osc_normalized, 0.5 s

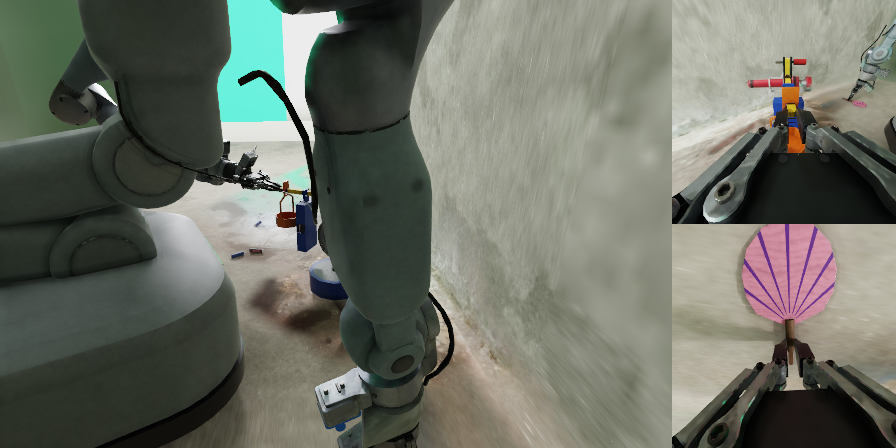R 167 -511 15, 19 -5 -98, 23 97 -1, 11. L 288 197 277, 52 -83 -17, -85 -53 0, 12. Camera -104 -749 558, 49 79 -36, 85 -52 0

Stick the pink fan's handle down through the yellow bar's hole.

[0.077, 0.066, 0.216, 0.061, 0.023, -0.073, 1.00, 0.000, 0.000, 0.000, 0.000, 0.000, 0.000, 1.00]
